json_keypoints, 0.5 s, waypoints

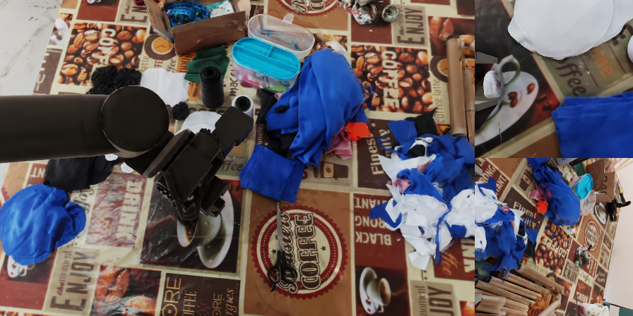R 252 -436 216, 73 31 -61, 38 -93 -1, 107. L 320 64 33, 0 0 -100, -59 -81 0, 39. Camera 153 3 711, 35 -1 -94, -1 -100 0
{"right": {"points": [164.3, -472.6, 289.0, 228.6, -377.4, 216.9, 276.3, -494.7, 215.6]}, "left": {"points": [319.3, 63.9, 153.4, 302.4, 40.6, 33.3, 336.8, 88.0, 33.5]}}

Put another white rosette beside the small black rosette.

{"left": {"points": [408.4, 180.8, 161.0, 391.0, 159.0, 40.7, 428.3, 203.6, 41.3]}}
